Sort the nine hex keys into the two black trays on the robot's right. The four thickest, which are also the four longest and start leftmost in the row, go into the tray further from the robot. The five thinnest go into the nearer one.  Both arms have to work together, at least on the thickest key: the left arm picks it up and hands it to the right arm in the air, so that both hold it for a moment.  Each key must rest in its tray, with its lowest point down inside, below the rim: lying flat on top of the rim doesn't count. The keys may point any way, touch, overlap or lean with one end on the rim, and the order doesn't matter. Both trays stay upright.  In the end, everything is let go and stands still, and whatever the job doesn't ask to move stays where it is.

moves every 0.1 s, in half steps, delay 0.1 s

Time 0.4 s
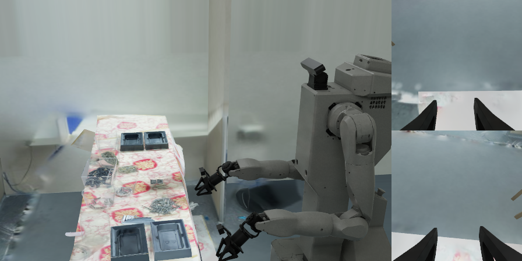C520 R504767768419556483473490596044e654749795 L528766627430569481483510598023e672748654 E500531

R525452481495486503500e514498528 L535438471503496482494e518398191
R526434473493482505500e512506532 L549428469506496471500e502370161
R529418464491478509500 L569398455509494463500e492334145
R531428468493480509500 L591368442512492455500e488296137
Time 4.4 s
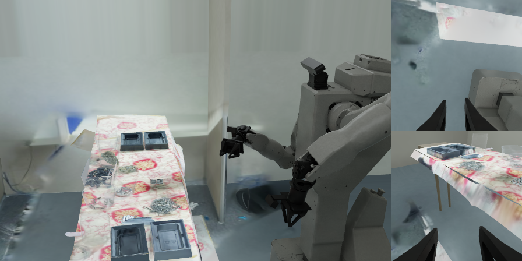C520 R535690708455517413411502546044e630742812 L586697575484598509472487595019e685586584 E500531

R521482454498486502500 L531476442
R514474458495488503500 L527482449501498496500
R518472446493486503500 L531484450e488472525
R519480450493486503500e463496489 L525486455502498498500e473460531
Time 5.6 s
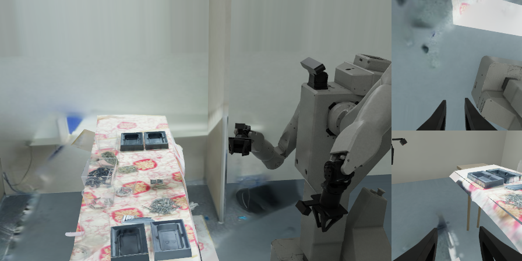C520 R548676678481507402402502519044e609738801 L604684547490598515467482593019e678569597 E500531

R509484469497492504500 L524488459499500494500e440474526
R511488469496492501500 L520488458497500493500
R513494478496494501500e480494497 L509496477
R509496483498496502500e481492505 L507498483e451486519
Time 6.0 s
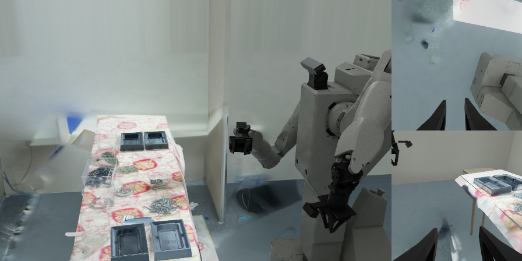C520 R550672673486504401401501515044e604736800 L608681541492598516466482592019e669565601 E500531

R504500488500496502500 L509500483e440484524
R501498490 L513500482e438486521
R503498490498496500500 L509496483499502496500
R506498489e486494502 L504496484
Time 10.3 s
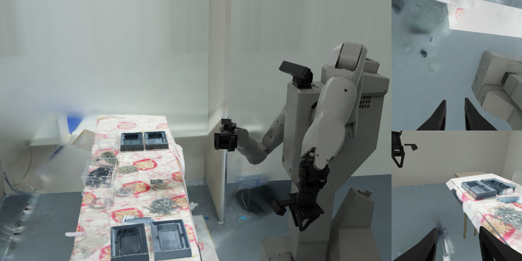C520 R529670679482503402402500518044e586733806 L582680543495598517471482594019e633563607 E522556

L500504500 B520493492
L500504500 B520493492
L500504500 B520493492
L502504501 B520493492
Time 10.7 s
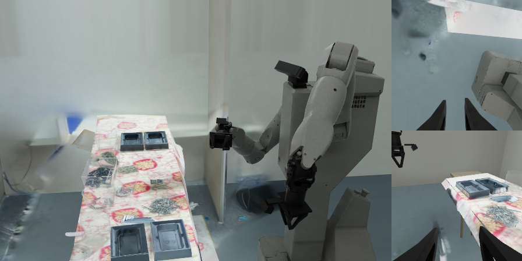C520 R523670682480503402402500520044e583733808 L574680545495598517472482594019e626563608 E522556

R500504500 L500504500 B520493491
L501504498 B520493492
L500504500 B520494492
R500504500 B520494492
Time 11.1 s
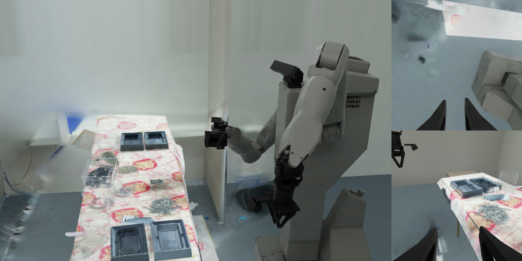C520 R518670685479503402402500521044e579733810 L565680547495598517474482595019e619563609 E522556

B520494492
R500504500 L500504500 B520493492
B520493491
L500504500 B520493491
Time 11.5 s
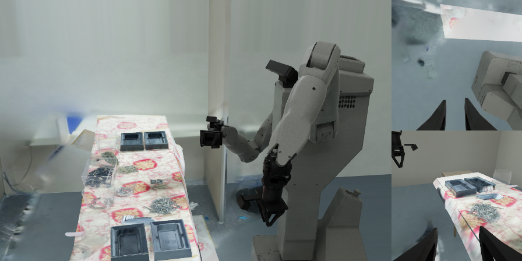C520 R512670688477503403403500523044e575733812 L557680549495598517476482595019e612563611 E522556

B520493492
B520493492
L500504500 B520493492
L500504500 B520494492
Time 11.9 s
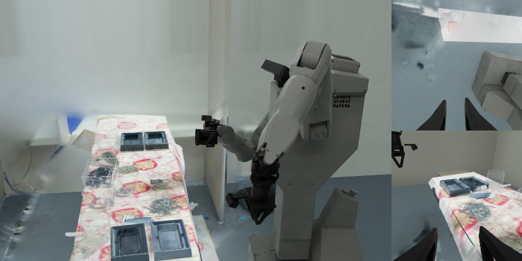C520 R506670691475503403403500525044e572733814 L549680552496598517477482596019e605563612 E522556

L500504500 B520494492
B520494492
B520493492
B520493492
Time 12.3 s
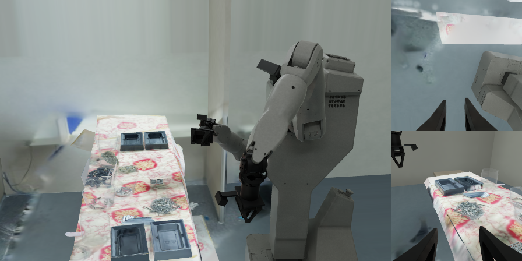C520 R501670694474503404403500526044e568733816 L542680554496598517479482596019e598563614 E522556

L500504500 B520493492
B520493491
B520494491
B520494491
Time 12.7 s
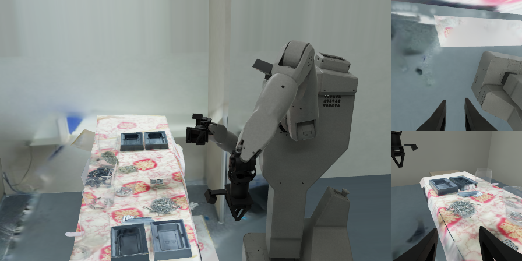C520 R496670697472503404404500528044e565733818 L535680556496598517480482596019e592563616 E522556

B520494492
R500504500 B520494492
B520493492
R500504500 B520493492
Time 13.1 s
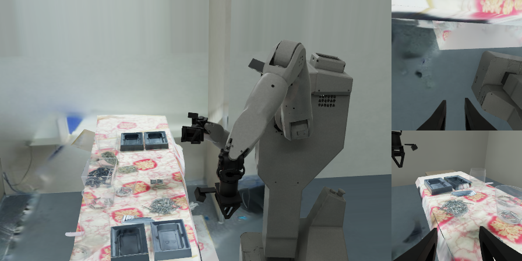C520 R490670701471503404404500529044e562733820 L527680559497598517482482597019e585563617 E522556

B520493492
R500504500 B520493492
B520494492
B520494492
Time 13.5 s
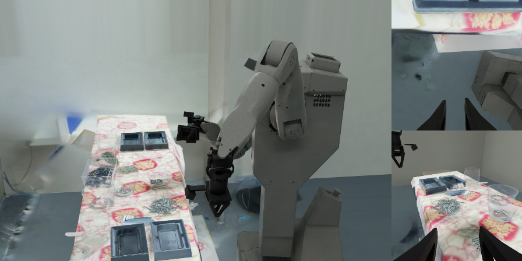C520 R484670705469503405405500531044e558733823 L518680563497598517484482597019e577563620 E522556

B520494492
R500504500 B520494492
B520493491
B520493491
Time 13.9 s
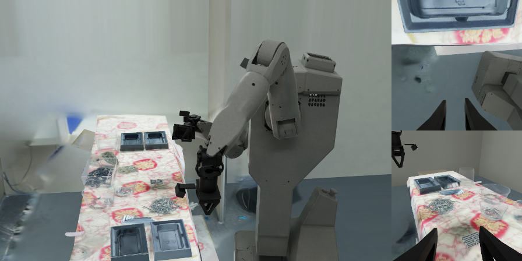C520 R480670708468503405405500532044e555733825 L511680565497598517485482597019e571563621 E522556

B520493492
B520494492
R500504500 B520494492
B520494492
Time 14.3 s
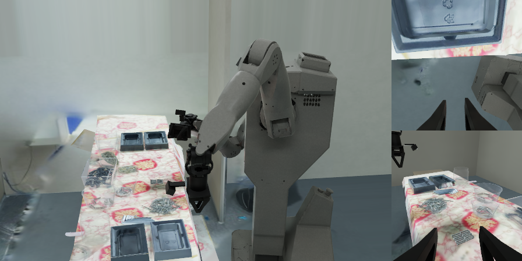C520 R474670712466503406406500534044e551733828 L503680569497598518487482598019e564563624 E522556

B520494492
B520493492
B520493492
B520493492
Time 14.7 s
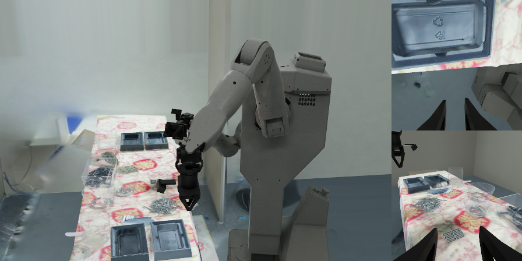C520 R469670715464503407407500536044e548733830 L496680572498598518488482598019e558563626 E522556

R500504500 B520494491
B520494491
R500504500 B520494492
R500504500 B520494492
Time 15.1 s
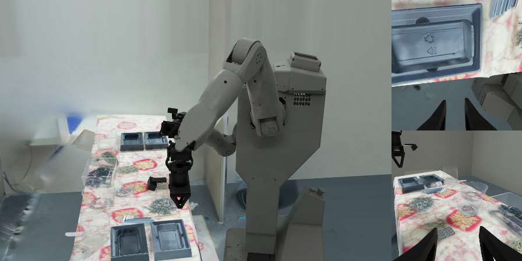C520 R463670720463503407407500537044e545733833 L487680576498598518490482598019e550563629 E522556

R500504500 B520494492
R500504500 B520494492
L500504500 B520494492
L500504500 B520493491
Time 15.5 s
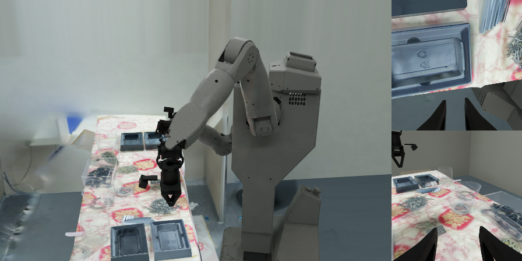C520 R459670723461503408408500539044e542733835 L481680579498598518492482598019e545563631 E522556

B520493492
R500504498 B520493492
B520494491
B520494492
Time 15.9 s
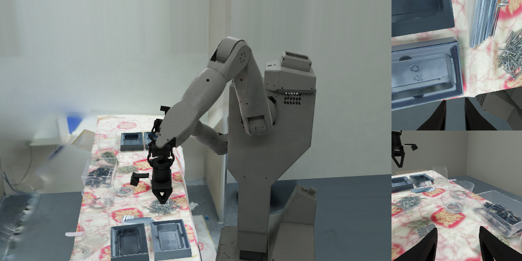C520 R453670728460503409409500541044e539733838 L472680583499598518494482598019e537563634 E522556

B520494492
B520494492
R500504500 B520494492
R500504500 B520494492
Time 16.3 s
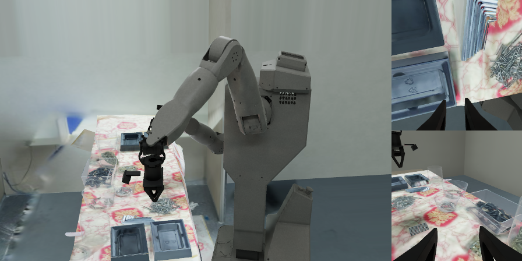C520 R449670732458503409409500542044e535733841 L465680587499598518495482598019e531563636 E522556

R500504500 B520494491
B520494491
B520494492
R500504500 B520494492
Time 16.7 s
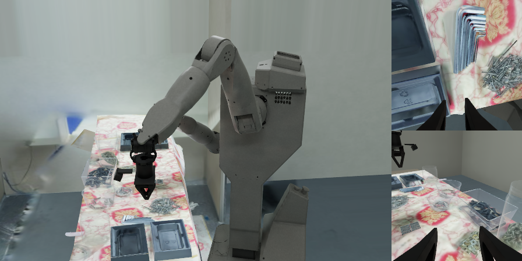C520 R444670736456503410410500544044e533733843 L458680591499598518497482598019e525563639 E522556

L502504500 B515495494
R500504500 L502504500 B511496497
B506498498
L500504500
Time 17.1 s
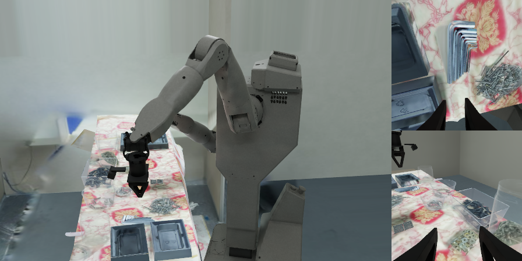C520 R441670738456503410410500544044e531733845 L454680593499598518498482598019e521563641 E522556

L500504500
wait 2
L493524503500500498494
L485544503498502498494
R500504500 L480560507
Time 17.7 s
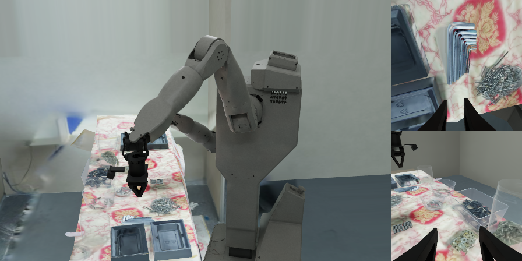C520 R441670738456503410410500544044e531733845 L451683593500599516499484599014e519565640 E522556

R500504500 L482570507498504500500
L487570506e464534485
L487566506498504498500e463532489
R500504500 L493546505
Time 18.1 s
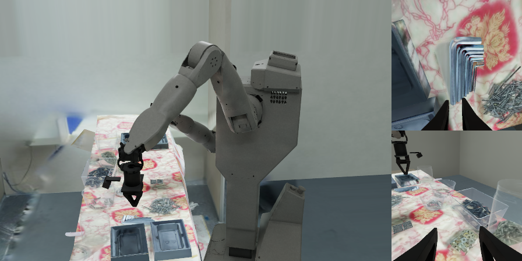C520 R441670738456503410410500544044e531733845 L448694595501599515502485599014e514569637 E522556

R500504500 L495540503
L496538499
R500504500 L496538499
R500504500 L500534500
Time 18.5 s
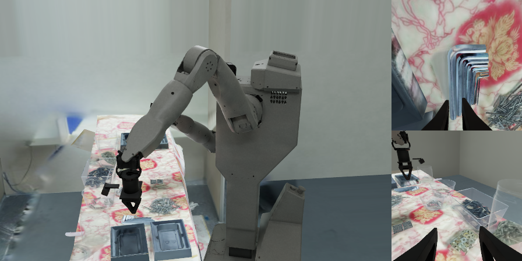C520 R441670739456503410410500544044e531733845 L448700594501599514502486599014e511572636 E522556

R500504500 L499522504
L498518502
L498518502
L500522502
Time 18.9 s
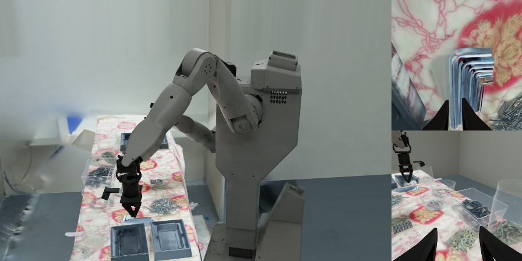C520 R441670739456503410410500544044e531733845 L447703595501599515502485599014e510574634 E522556

L502524500
L500524500
L498520502
L500512500
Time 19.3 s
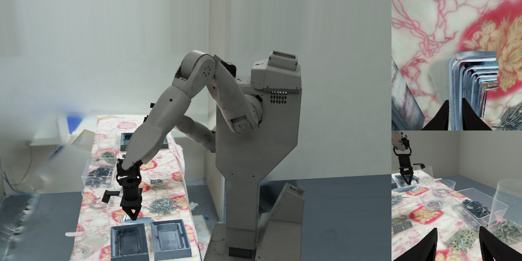C520 R441670739456503410410500544044e531733845 L447706595502599515502485599014e509575633 E522556

L500506500
L498504500
L498504500
L498504500
L500504500
L500506500
L500506500
L500504500
L500504500
R500504500 L500504500
L500504500
L500504500
L500514500
L502522500
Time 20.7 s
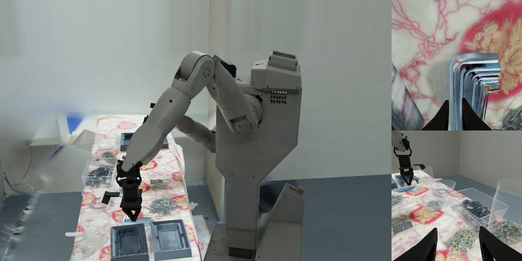C520 R441670739456503410410500544044e531733845 L447706595501599515502485599014e509576633 E522556

L502524500
L504520499
R500504500 L500516500
L500514500
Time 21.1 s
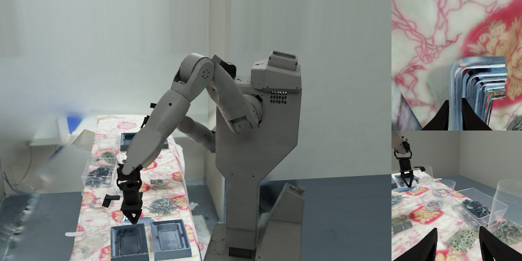C520 R441670739456503410410500544044e531733845 L447710595501599515502485599014e508578632 E522556

R500504500 L500516500
L502520500
L502516500e506512487
L502514498e508510489
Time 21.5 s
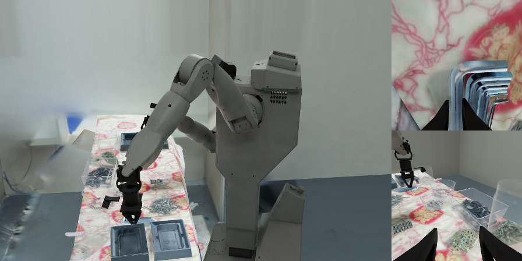C520 R441670739456503410410500544044e531733845 L447710595502599515501485599014e508579631 E522556

L500512498
L500512498
L500512498
L501512496
L501512496
L501512496
R500504500 L501512496
R500504500 L501512496
L501512496
L501512496
L501512496
L501512496
R500504500 L501512496498500502495
L500512498498500502495
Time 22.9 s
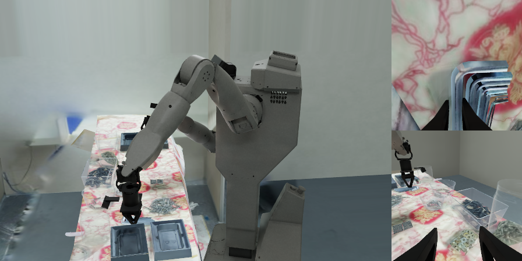C520 R441670739456503410410500544044e531733845 L447710594502599514501486599011e508579630 E522556

L500510498500500502495
L500510500500500502495
L500510500500500502495
L500510500500500502495
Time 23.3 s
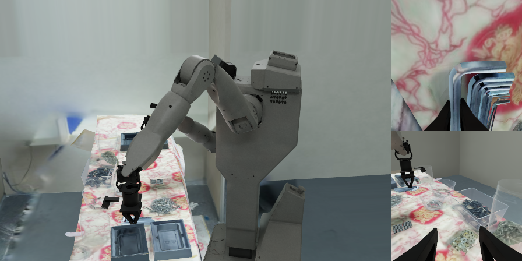C520 R441670739456503410410500544044e531733845 L447710594501599514501486599010e508579630 E522556

L498506500500500500506
R500504500 L496502499
L494490501
L496476501
